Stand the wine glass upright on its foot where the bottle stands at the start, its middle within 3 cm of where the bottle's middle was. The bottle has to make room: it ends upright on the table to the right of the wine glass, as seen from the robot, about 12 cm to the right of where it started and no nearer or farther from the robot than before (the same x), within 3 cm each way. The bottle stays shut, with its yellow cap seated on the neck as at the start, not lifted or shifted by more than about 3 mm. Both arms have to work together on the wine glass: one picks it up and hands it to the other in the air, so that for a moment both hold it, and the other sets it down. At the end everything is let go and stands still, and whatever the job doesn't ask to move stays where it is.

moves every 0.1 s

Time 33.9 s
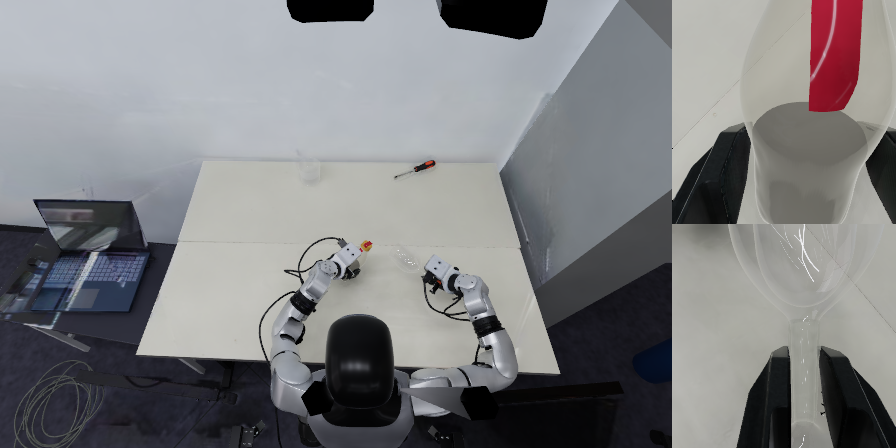C555 R563734371449566555560482578013e590704300 L513739385553563557564514425057e468720325

L510489524516495480490
L509491522516495480490
L510490521516495481490
L509490520515495482490
L506491515511497488490
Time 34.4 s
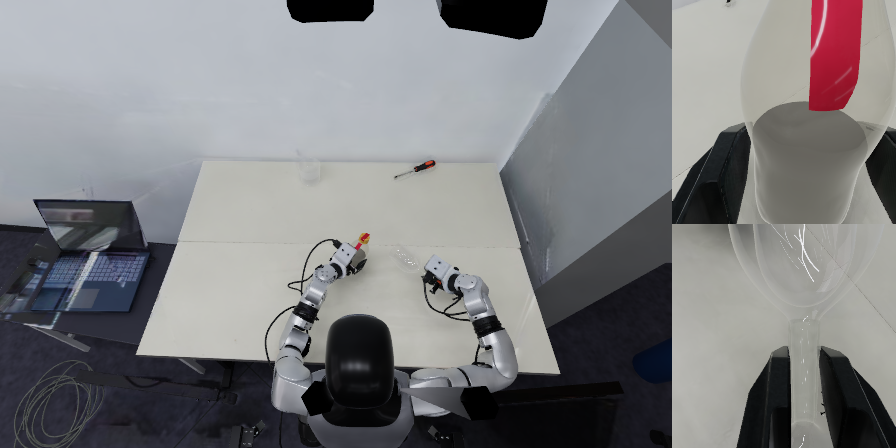C555 R563734371449566555560482578013e590704300 L517739391562538569572506431057e472727320

L507492512509498490490
L506493510508498491490
L508494509508498490490
L508494508508499491490
L505494506507499494490
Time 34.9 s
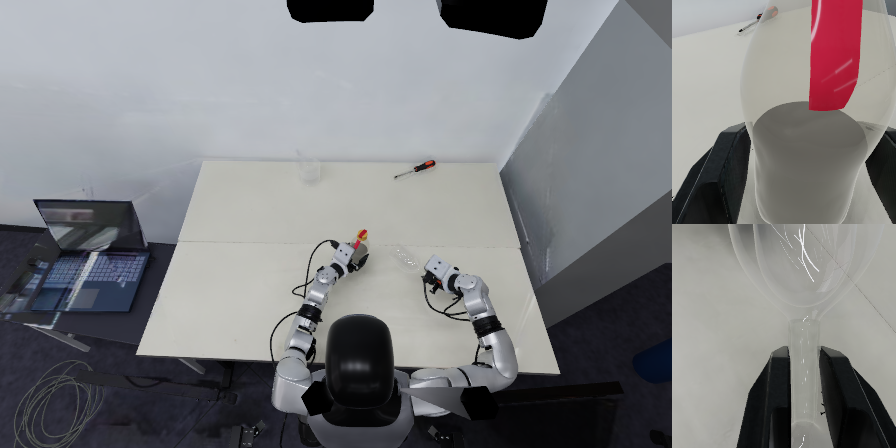C555 R563734371449566555560482578013e590704300 L519739396563522574576501435057e475728319

L506494506506499495490
L508493506507500494490
L507494505505500495490
L506492503505501497490
L506491501504501499490
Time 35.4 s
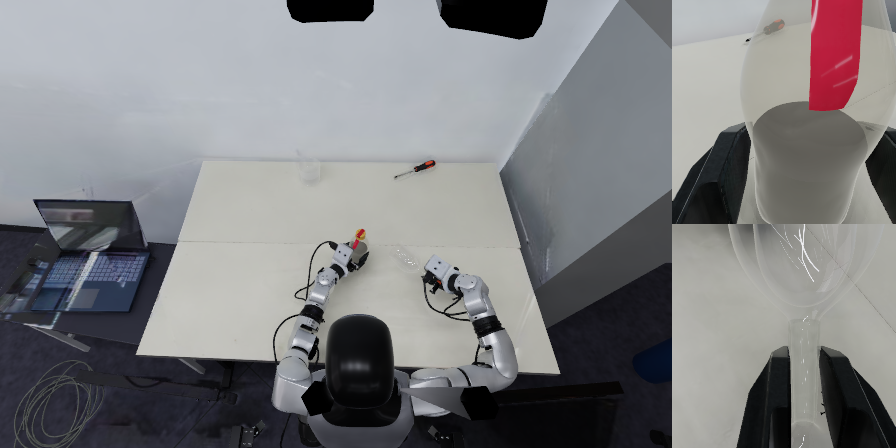C555 R563734371449566555560482578013e590704300 L519740398562515577578498437057e477728319

L507491501503501500490
L507491501503502500490
L507491500503502500490
L507492500503502500490
L506491500503502500490
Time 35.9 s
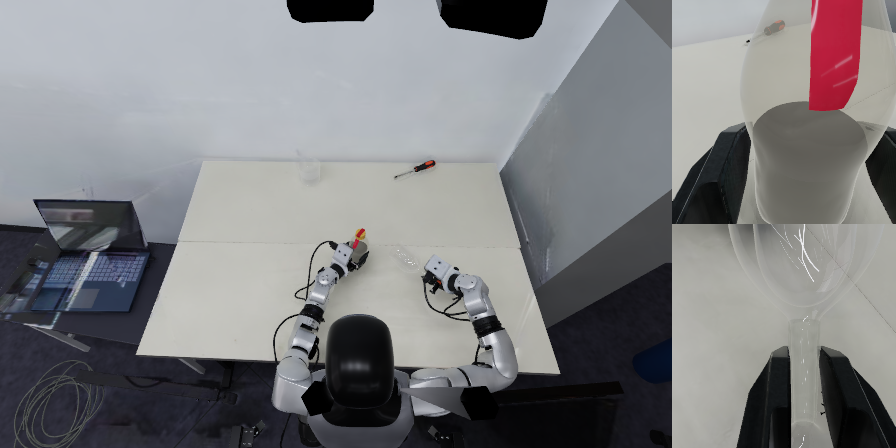C555 R563734371449566555560482578013e590704300 L519740398562515577578498437057e477728319

L506492500503502500490
L507492500503502500490
L507491500503501500490
L507491500503501500490
L507491500503502500490
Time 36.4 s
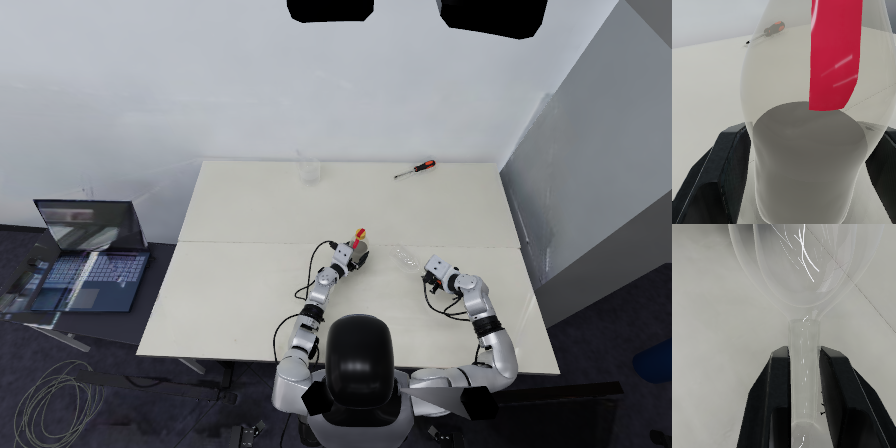C555 R563734371449566555560482578013e590704300 L519740398562515577578499437057e477728319

L506493500503502500490
L506493500503502500490
L507492500503502500490
L507491500503502500490
L507491500503502500490
L507491500503502500490
L507491500503501500490
L507491500503501500490
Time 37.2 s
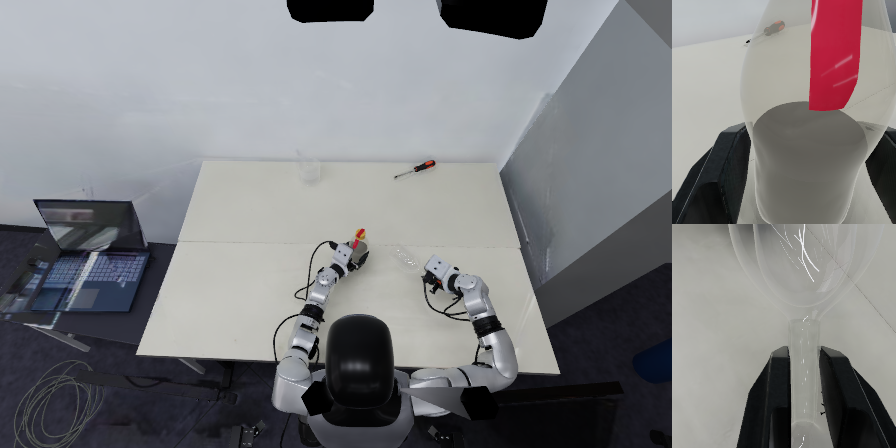C555 R563734371449566555560482578013e590704300 L519740398562515577578499437057e477728319

L507491500503502500490
L506493500502502500490
L506493499
L507492499503502500490
L507491500503502500490
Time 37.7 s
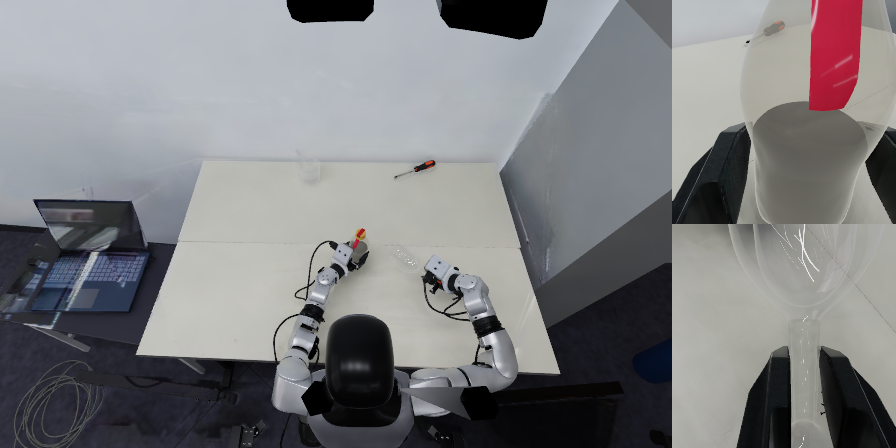C555 R563734371449566555560482578013e590704300 L519740398562515577578499437057e477728319

L507492500503502500490
L507492500503502500490
L507492500503501500490
L507491500503502500490
L507491500503502500490
L507494499503502500490
L507497500503502500490
L507500500503502500490
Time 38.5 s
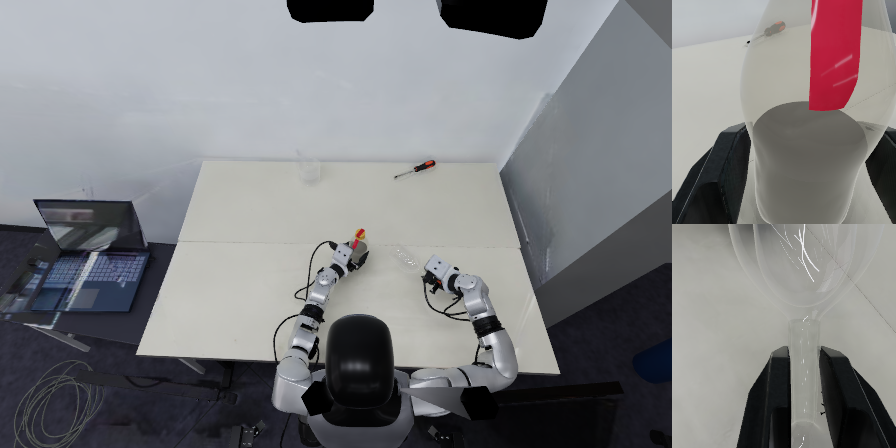C555 R563734371449566555560482578013e590704300 L519741398562515577578498437057e477728319

L506502500
L507499499503502500490
L507498500503502500490
L507497500503502500490
L507497500503501500490
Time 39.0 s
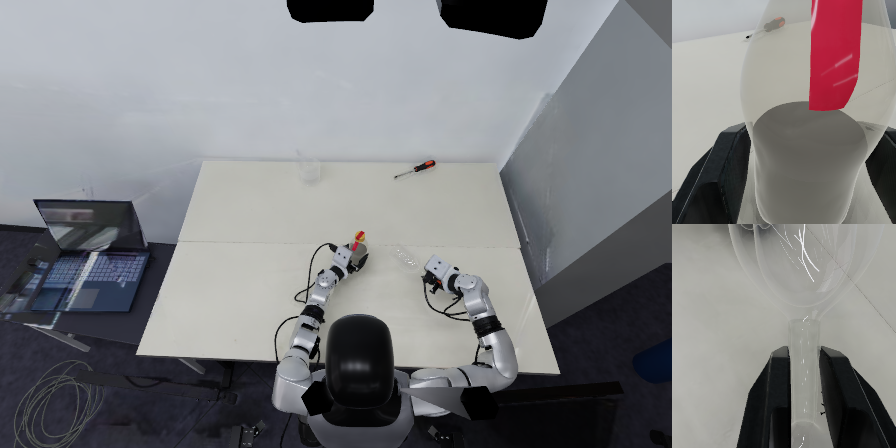C555 R563734371449566555560482578013e590704300 L519743398563514577578499437057e478728319

L507497500
L507497499
L506497499501502501525
L506496499501502501525
L507496499501502501521
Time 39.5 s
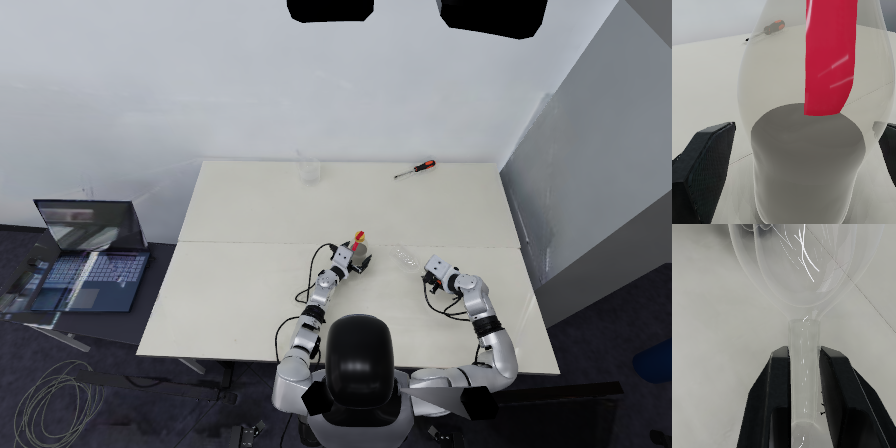C555 R563734371449566555560482578013e590704300 L519743398563513577578498437079e478728319

L507497499
L506497499
L506498499
L507497499
L502497493501502500500
L497496487501502499500
R496500500501500502490 L489494477500503498500
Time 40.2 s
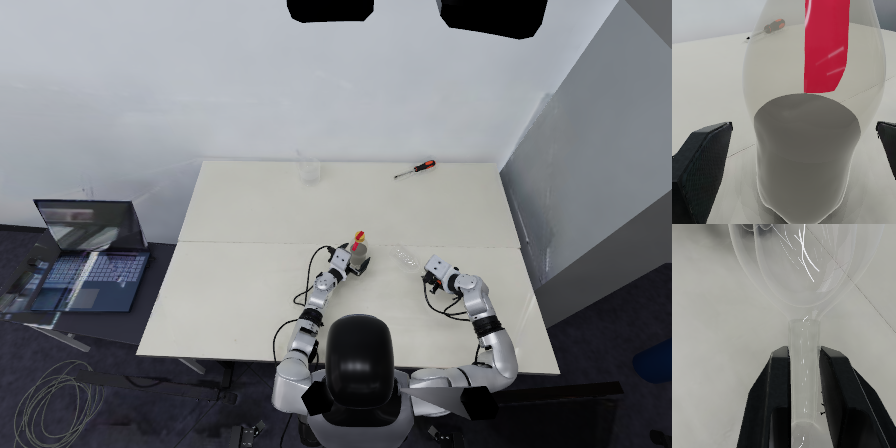C555 R563734371449566555560482578013e590704300 L517743396563513577578498437081e476730316

R491499500502500504490 L486489471500503497500
R490499500502500504490 L491487476500504497500
R481498500503499507490 L491482477500504496500
R475497500504499510490 L487480476499503495500
R474497499504498510490 L486481476499503495500
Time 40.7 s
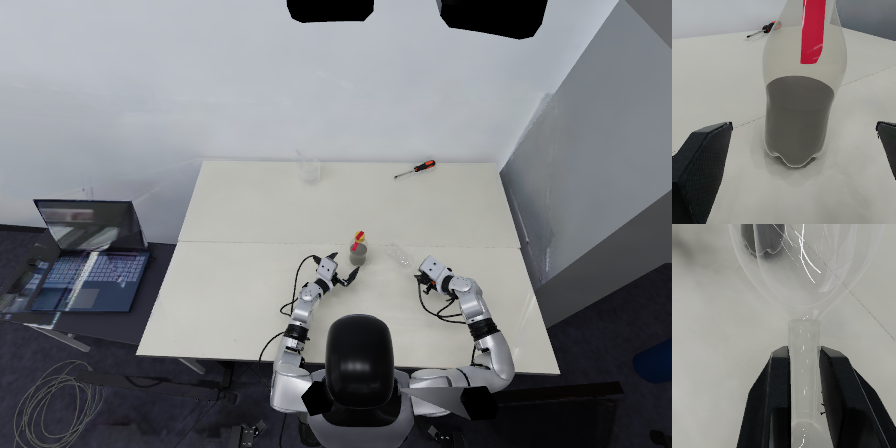C555 R558734372445561557561483577013e589707300 L509740386565512575576493436081e468735307

R471495499506498511490 L486476477499503494500
R466495500507499513490 L484474478498503494500
R463494499507498515490 L482473477497503494500
R462492500508498515490 L483471476497503493500
R461493499508498514490 L483471476497503493500
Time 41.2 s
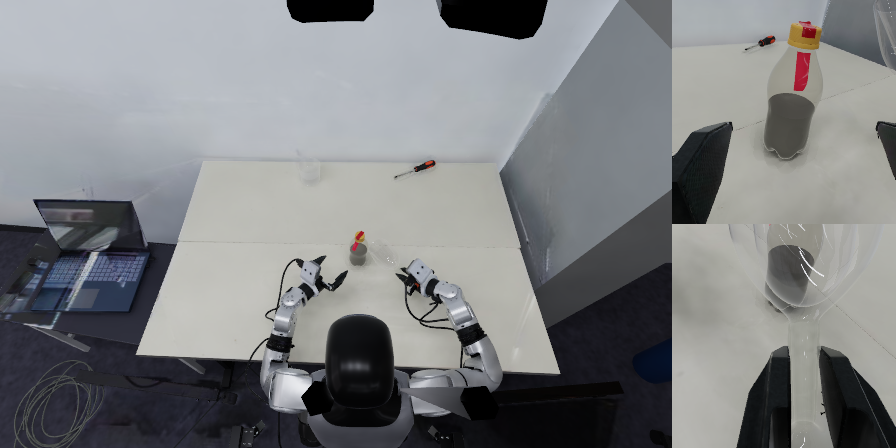C555 R545732372435544562563487577013e585715300 L500729377567509573574485434081e460735301

R460494498507498514490 L483471477497503493500
R460495498507498513490 L485472477496503493500
R458496498507498513490 L485471476496503493500
R459497497507498511490 L486472477496502494500
R459497497507498510490 L489480482496502495500
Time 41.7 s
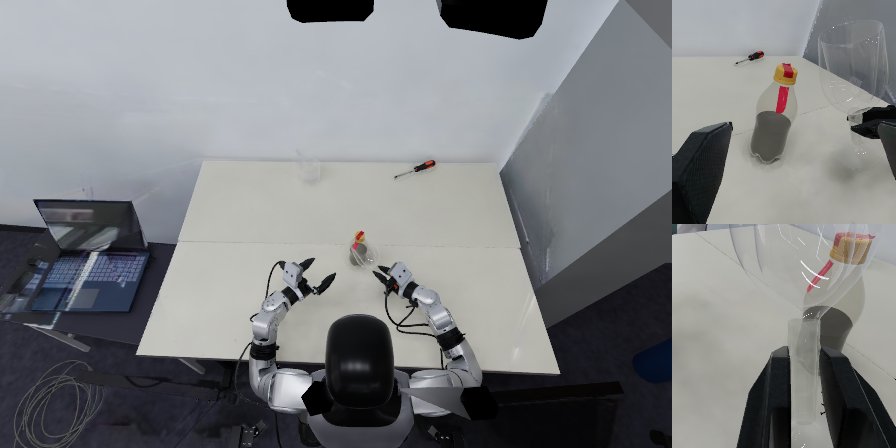C555 R526730374427521565565492576013e577724301 L492714367571505571569475432081e454733299

R457497496506497510490 L492486486496502496500
R458497497506497510490 L494490490497501497500
R470498497504498507490 L496494494
R475498497504498505490 L498499497
R476498497504498505490 L499502499
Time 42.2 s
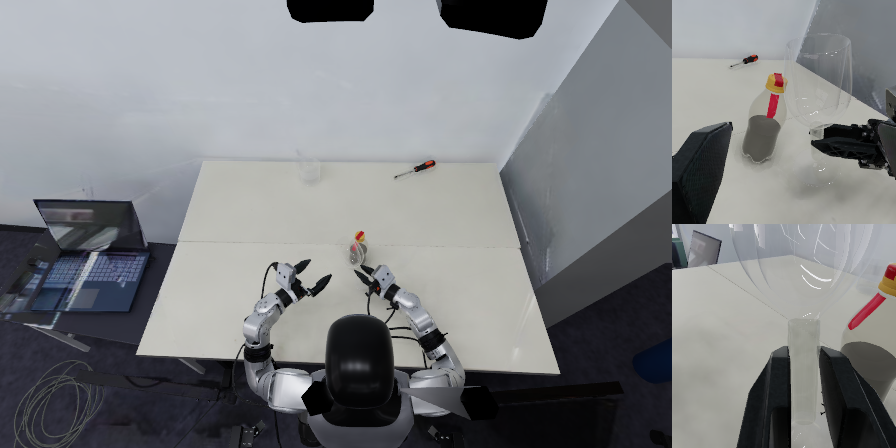C555 R513729374424508565565494576013e569730303 L490710364572504570568471432081e453732300

R474497496504498506490 L500502500
R478498496503498504490 L500503500
R481497496503498504490 L500503500
R483497496502497503490 L500503500
R484497496502498503490 L500503500
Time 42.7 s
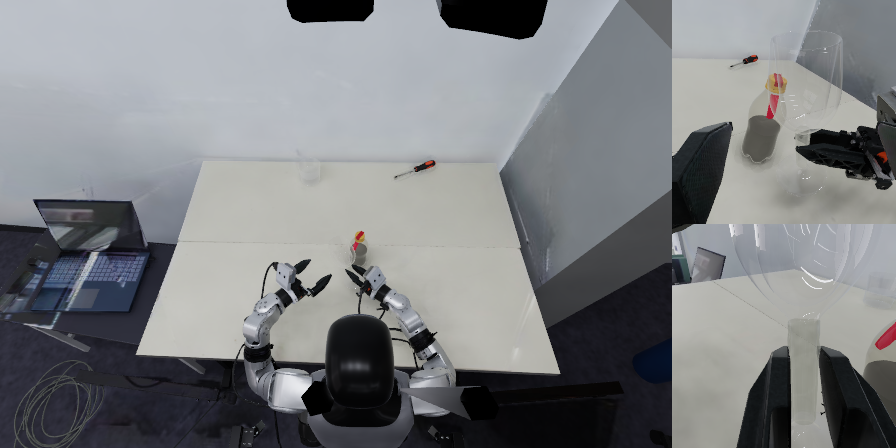C555 R508729375424503565565495576013e564731303 L490710364572504570568471432081e453732300

R484497495502498503490 L499503500
R484497495502498503490 L499503500
R484497495502497503490 L500503500
R487497495502497502490 L500503500
R489497494502497502490 L500503500
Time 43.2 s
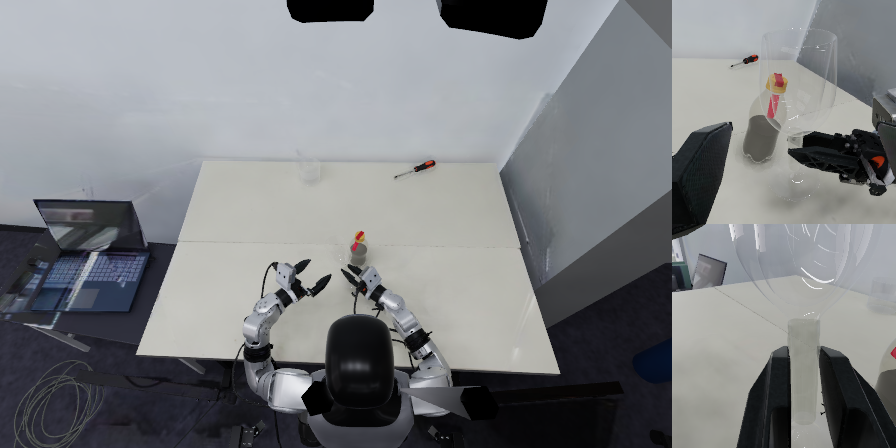C555 R505729375424500565565495576013e562732304 L489710364572504570568471432081e453732300

R491497494502497501490 L500503500
R491497494501497501490 L500503500
R491497494 L500503500
R491497494 L500502500
R491497494
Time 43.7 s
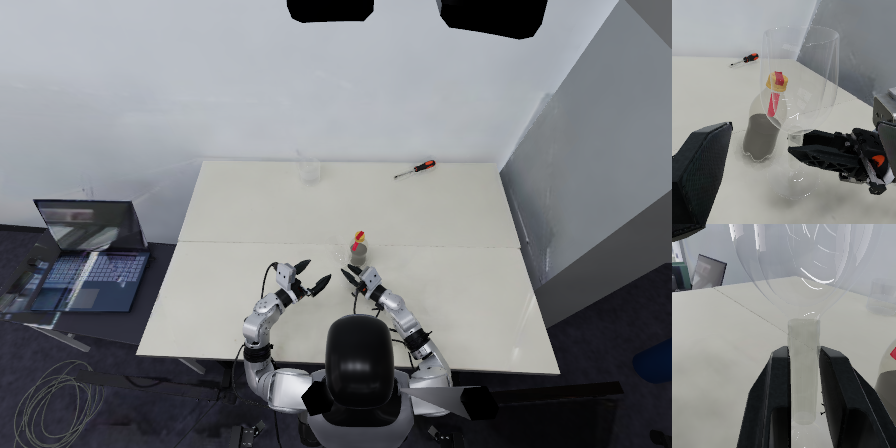C555 R505729375424499565565495576013e562732304 L489710364572504570568471432081e453732300

R491497494
R491497494
R493497495
R495497497
R497498498
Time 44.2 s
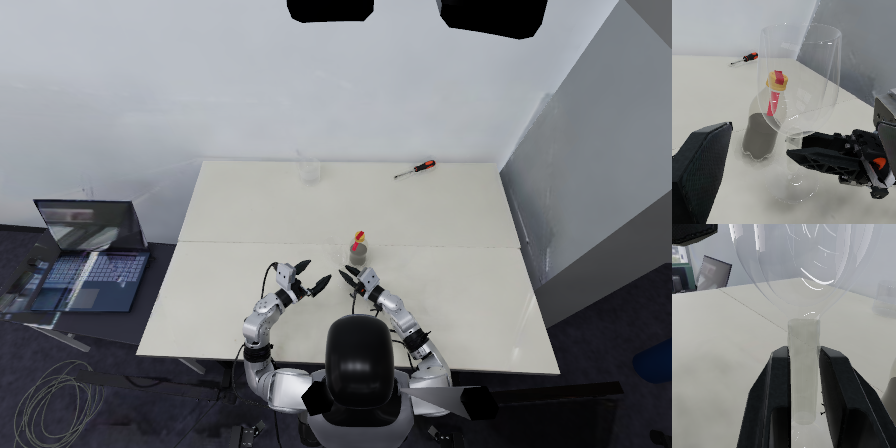C555 R503729374423499564564495577013e561732304 L489710364572505570568471432081e453732300

R499499499
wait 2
L503501503
L507501507500500501500
L514502515500500502500
L518502521501500503500
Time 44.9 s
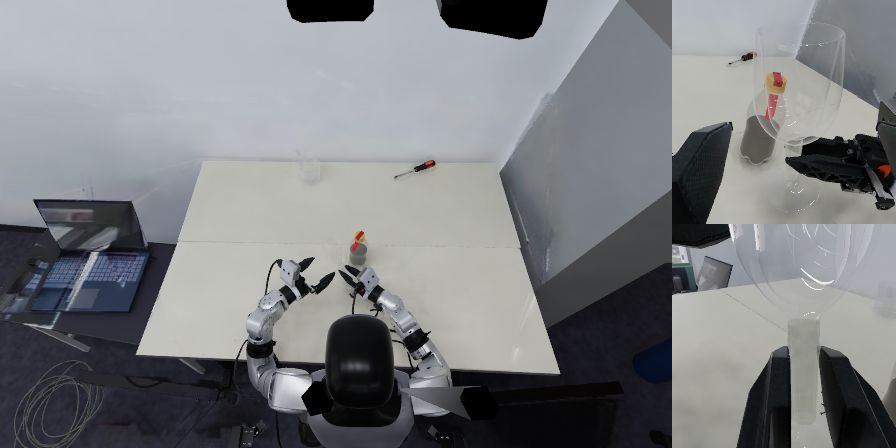C555 R503728374423499564564495577013e561732304 L493710367572506569567471432081e454732302

L514503516
L512503514
L512502513
L513500514500500501500
L508501509
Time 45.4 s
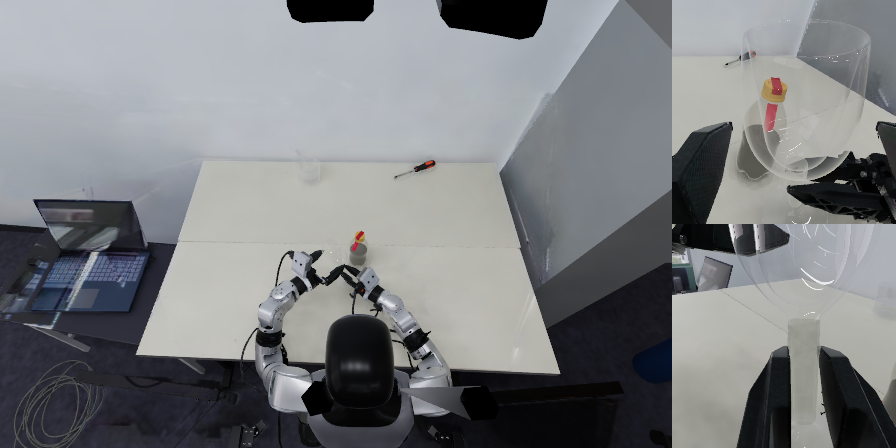C555 R503728374423498564564494577013e561732304 L499712373572507569568473432081e457731308

L507501508
L507500507
L508499508
L507498507
L505498506
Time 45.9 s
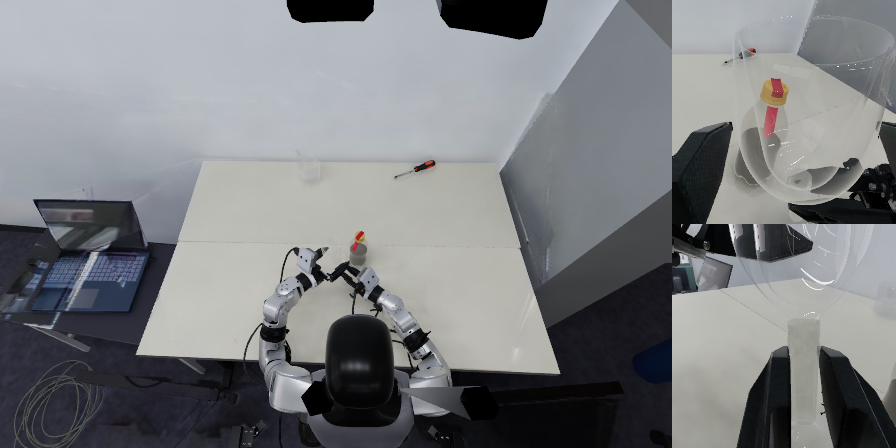C555 R503728374423499564564495577013e561732304 L501712375572508569568473432081e459730310

L505498505
L505498505
L505497505502500499460
L504497504502500500460
L503497502502500500460
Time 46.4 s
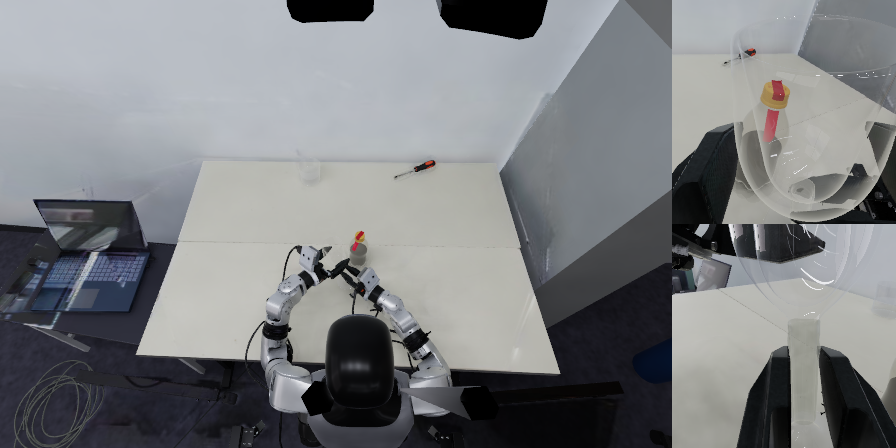C555 R503729374423499564564495576013e561732304 L503713377572508569568473432068e460730311

L503497501502500500460
L502497501501500500460
L502497501
L502497501
L501497501
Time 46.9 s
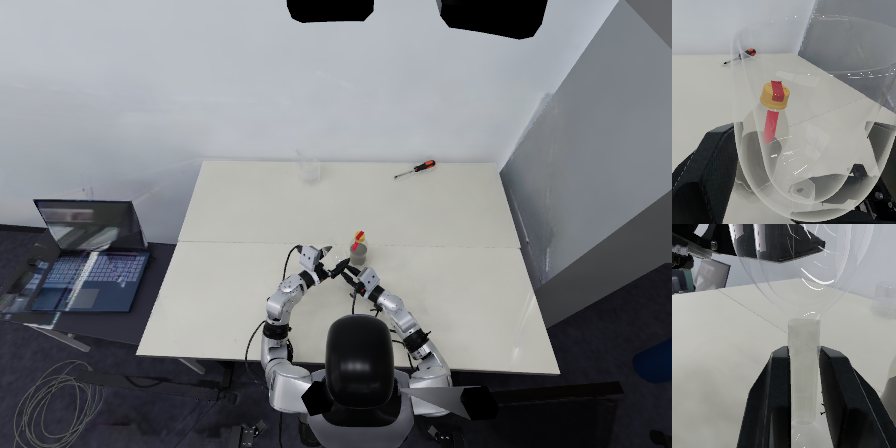C555 R503729374424499564564494576013e561732304 L503713377572509569568473432068e460730311

L501497501
L501497501
L501497501
L501497501
L501496501
L501497501
L501497501
L501496501
L501497501
L501497501
L501497501
L501497501
L501496501
R499499500500500500528 L501496500
R499500500500500500528 L501497500
R501500501500501500521 L501497500
R504501504500503500500 L501497500
R505502504499503500500 L501497500
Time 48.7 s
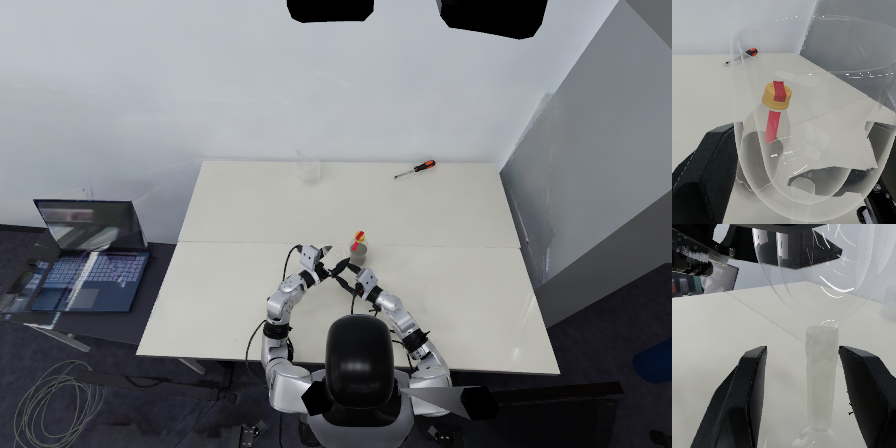C555 R501728373421497562562494578039e561732304 L503713377572509569568473432068e460730311

R505502504499503500500 L501497500
R505502504499503500500 L501497500
R511502501499504500524 L501497500
R516503496499504500524 L501498500
R527504489499504499531 L497500503501499501490
R534503484499504500520 L493501506502498502490
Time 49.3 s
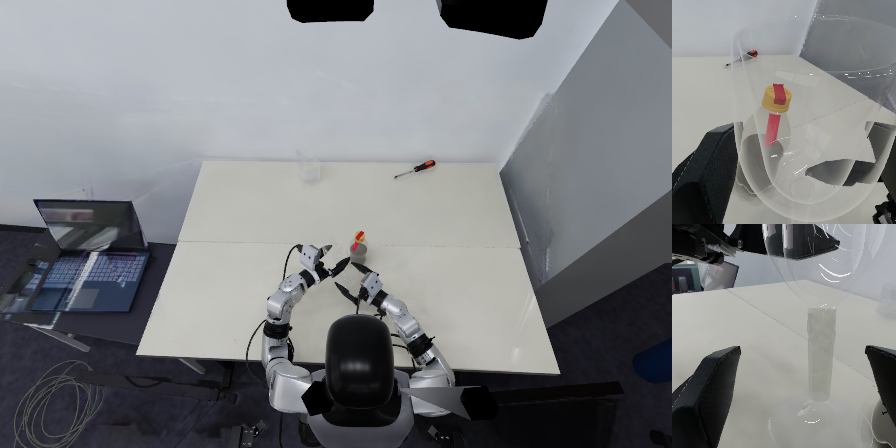C555 R506729369422498562562494578075e564733300 L503712378572508569569474432068e460730312

R527500488499504501511 L494502506501498502490
R530498492499504501500 L488504512502495505490
R537499494499505501500 L482506517502494508490
R534501497498505500500 L483506515502494507490
R527498501499505501500 L483508519502494508490
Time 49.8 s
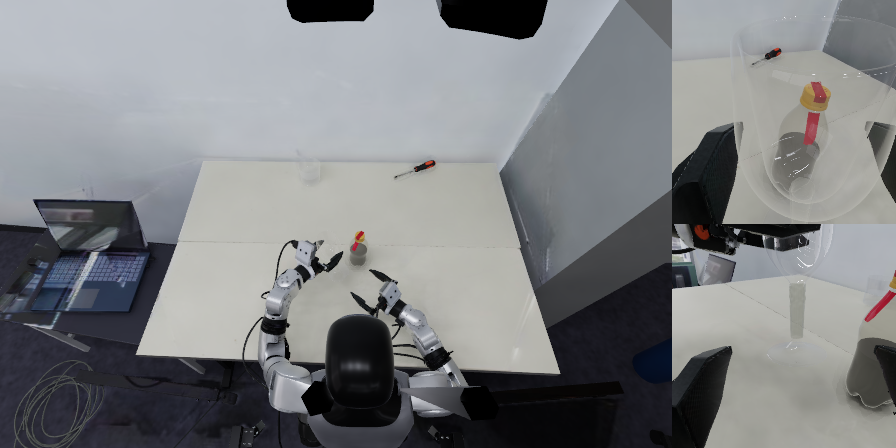C555 R517729363423499564563495577081e571732292 L498715383566512574575481436068e458728313

R524499504499505500500 L482509524502493509490
R521502504498505500500 L485508520501493508490
R514502504498504500500 L488509519501494506490
R509502504499504500500 L490507519502495506490
R508503504499504500500 L490507521502494507490
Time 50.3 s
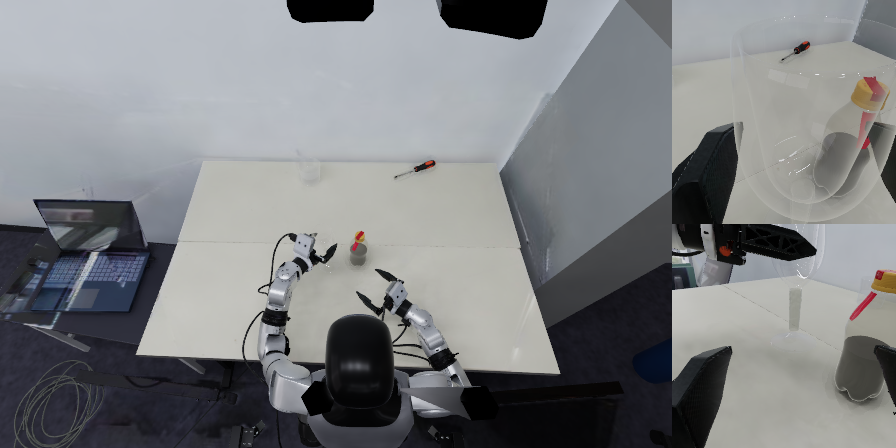C555 R521728363423498564564495577081e573731290 L493718393558517580582491443068e458726316

R508504504499504500500 L492506515502496505490
R508504504498504500500 L494506512501496504490
R508505504498504500500 L495505510502497503490
R509506504498504499500 L497504509502497503490
R509506504498504499500 L497504508502498503490
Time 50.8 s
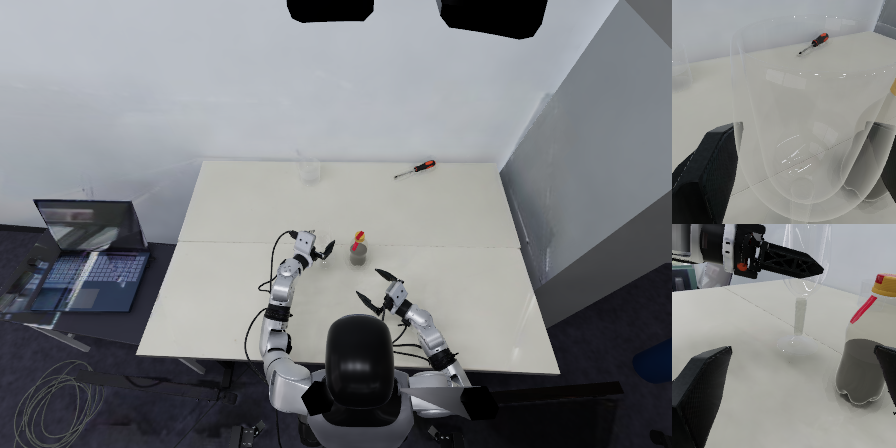C555 R521727363423497564564494577081e573731290 L491722397553519583585496447068e459725317

R509505505498505499500 L498502507501498503490
R509505505498505500500 L497500505
R509506505497505500500 L499502503
R508506504498504499500 L499503502
R508505504498504499500
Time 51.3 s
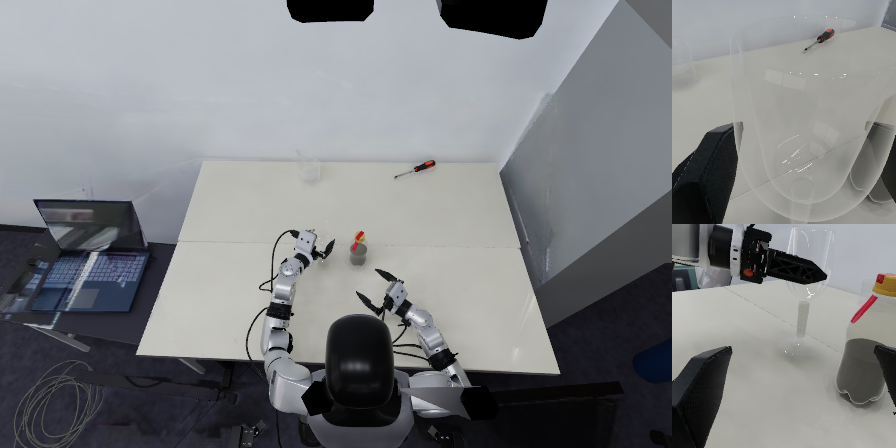C555 R521727363423497564564494577081e573731290 L491724399551520583585498448068e460724318

R509505504498504499500
R509505505498504499500
R509505505498505499500
R509506505498505499500
R509505505498505499500
R508505504498504499500
R508506504498504499500
R508506504498504499500
R508505504498504499500
R508505504498504499500
R508505504498504499500
R508505504498504499500
R508505504498504499500
R508505505498504499500
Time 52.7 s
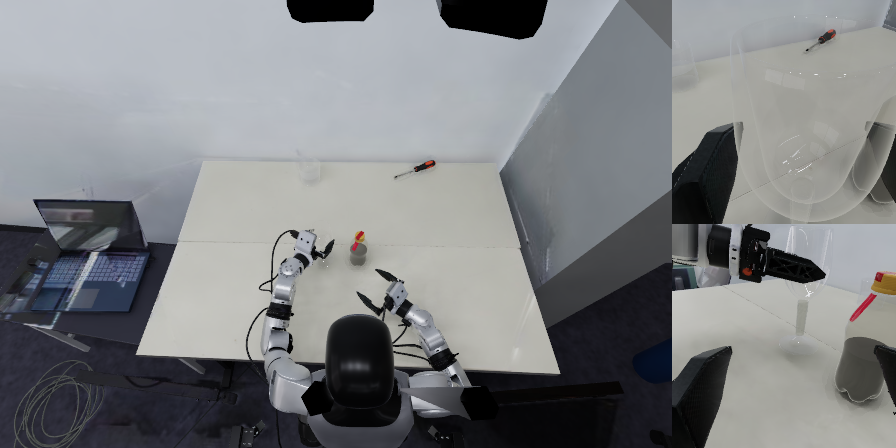C555 R521728363423498564564495577081e573731290 L490724399551520584586498448068e460725318

R507504504498504500500
R505503503498503500500
R504503502
R503502502
R503501501
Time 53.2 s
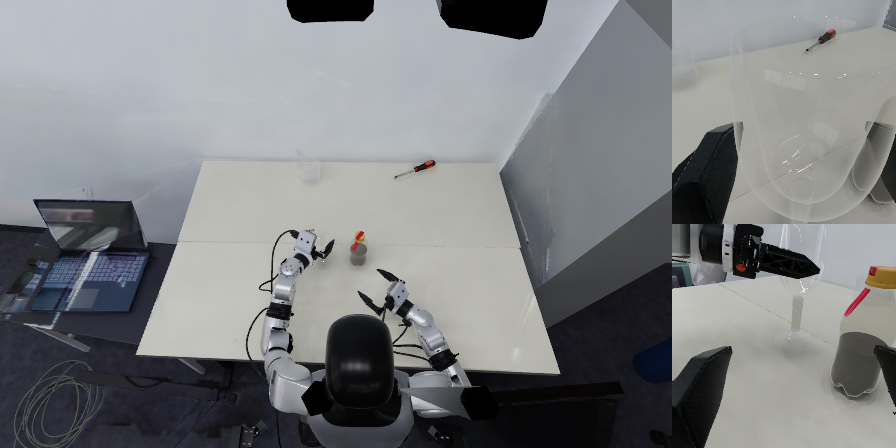C555 R522728364424499565565495576081e573731290 L490724399551519584586498448068e460725318

R503502501
R503501501
R503501502
R503501502
R503501502
R503501502 L500502500
R503501502 L500505500
R503501501 L500509500
R502502501 L501513500
R501502500 L501513500
L501511500
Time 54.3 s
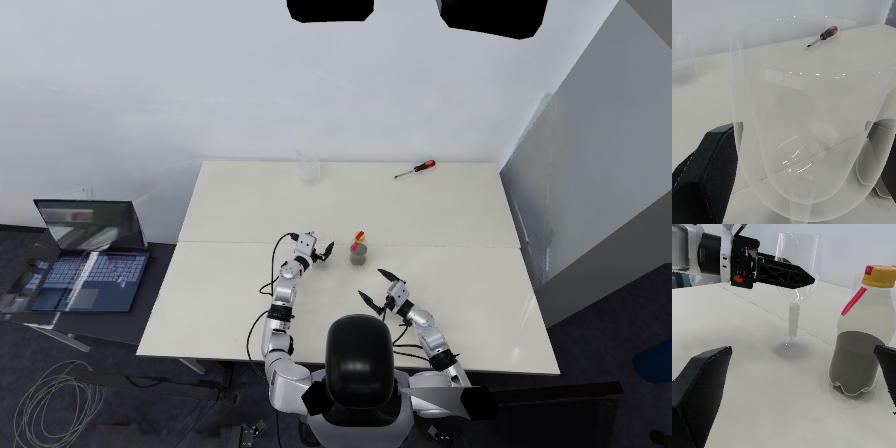C555 R522728364425499566566496575081e574731290 L490728399551519584586499449068e461726317

L501508500
L502506500
L502506499
L502506499
L501506499499500500514
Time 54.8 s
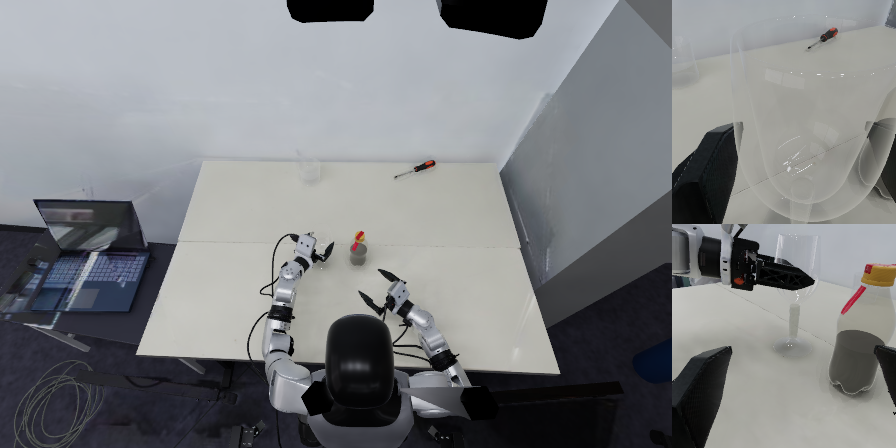C555 R523729364425499566566496575081e574731290 L490728399551518584586499449068e461726316

L501506499499500500514
L501506499499500500511
L501504500
L502504500
L502504499
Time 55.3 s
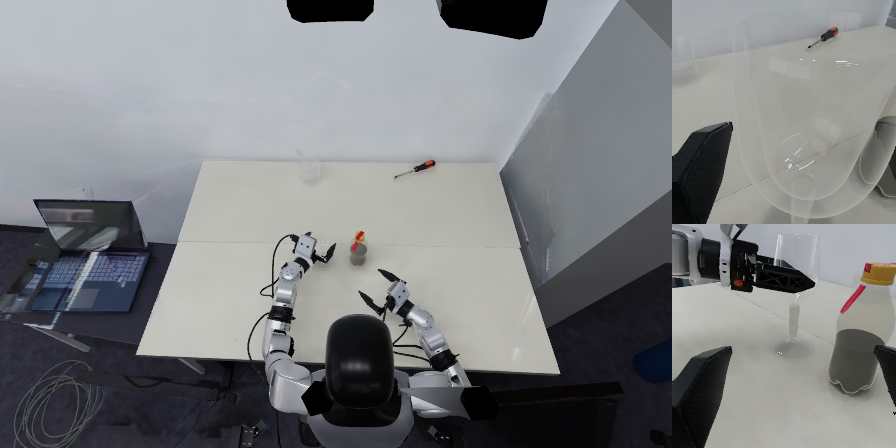C555 R523729364425499566566496575081e574731290 L490729399551517584586499449080e461727316

L502503499
L500502496
L498502493
L493500486
L489497482
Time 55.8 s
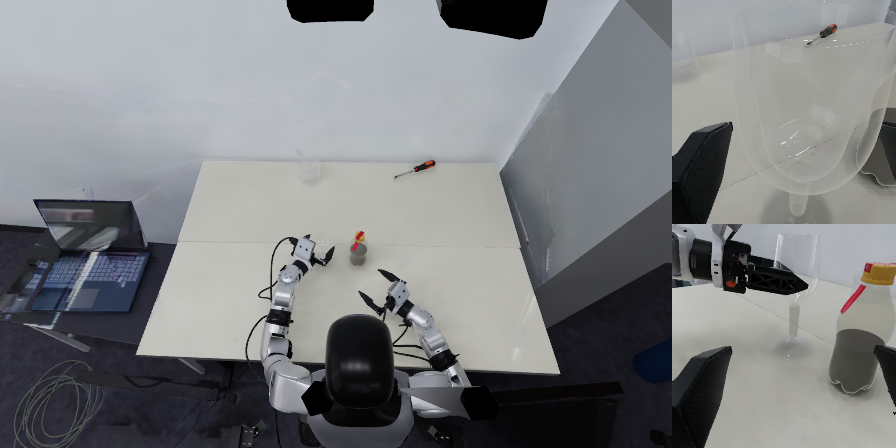C555 R523729364425499566566496575081e574731290 L488729396551518584586500449080e459728314

L488493477
L488491475
L492492482
L493493485
L492493486
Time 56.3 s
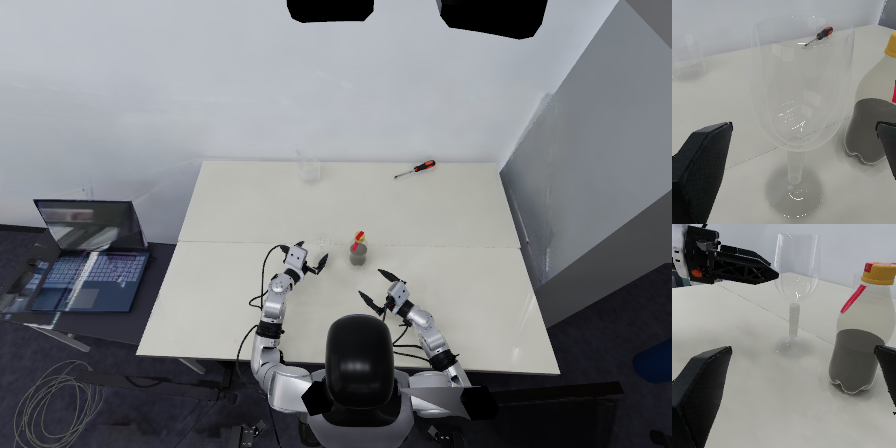C555 R523729364425499566566496575081e574731290 L484725388551518584586500448080e454729308

L491494485
L493495488
L494497490
L495499493
L496500493
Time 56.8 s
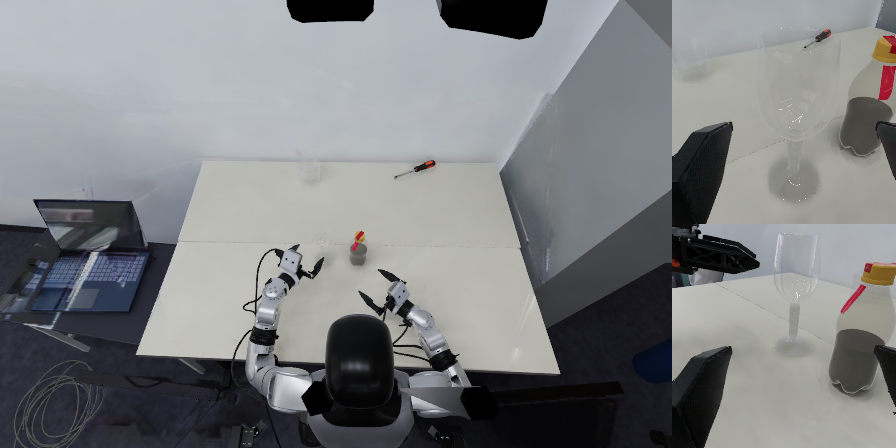C555 R523729364425499566566496575081e574731290 L481722384551517584585500448080e452729304

L495500493
L494500493
L494499493
L496501495
L497503497
